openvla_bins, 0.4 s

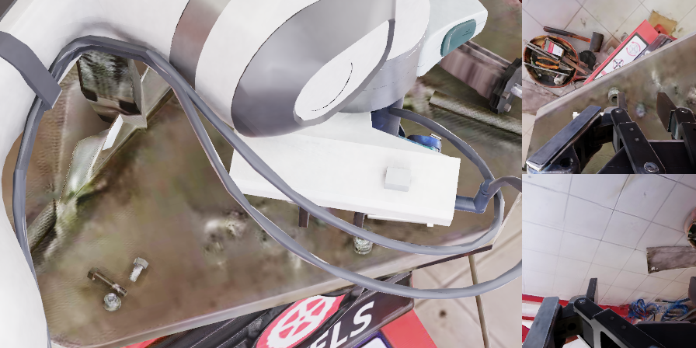R 592 513 755, 25 17 95, -85 -43 30, 88. L 52 28 919, -2 58 81, -99 -14 8, 35. Camera 810, 1 -59 -81

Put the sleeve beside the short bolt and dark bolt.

128 128 128 128 128 128 254 136 128 130 128 123 122 101
